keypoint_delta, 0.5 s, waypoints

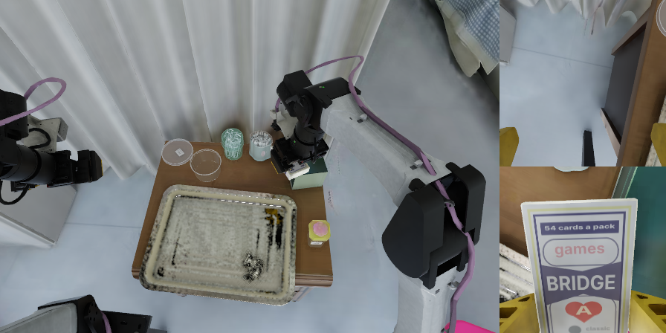R 105 574 374, -9 99 13, 90 2 44, 55. L -374 503 299, -8 91 41, 98 1 18, 93. Camera 697, 0 85 53, 100 0 0

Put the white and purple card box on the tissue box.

R537493543510501528512499489 L500500500504500501496500499
